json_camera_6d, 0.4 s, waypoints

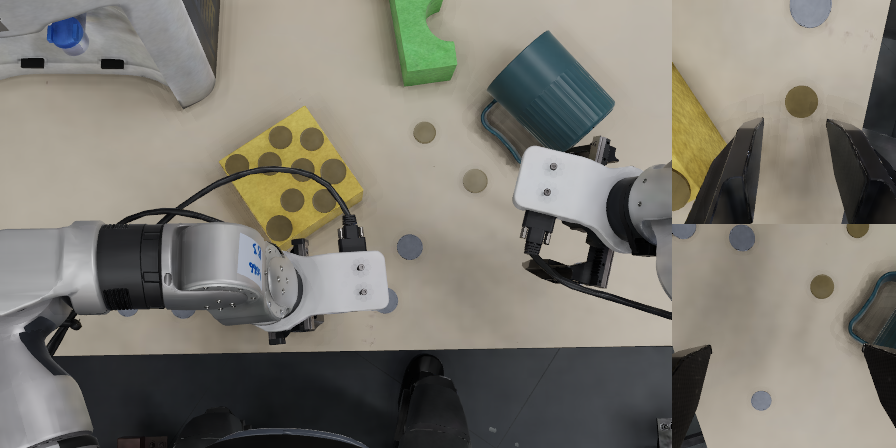R 181 -5 760, -41 4 91, 26 -95 16, 84. L -19 68 815, 26 13 96, 9 98 -16, 35. Camera 852, 0 -16 -99
{"right": {"position": [0.181, -0.005, 0.760], "rotation": [-0.873, -0.304, -0.381, 0.260, -0.952, 0.163], "gripper": 0.084}, "left": {"position": [-0.019, 0.068, 0.815], "rotation": [0.962, -0.123, -0.244, 0.086, 0.984, -0.156], "gripper": 0.035}}

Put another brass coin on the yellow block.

{"right": {"position": [0.181, -0.006, 0.761], "rotation": [-0.871, -0.303, -0.387, 0.259, -0.952, 0.164], "gripper": 0.085}, "left": {"position": [-0.018, 0.077, 0.830], "rotation": [0.966, -0.107, -0.236, 0.067, 0.983, -0.172], "gripper": 0.035}}
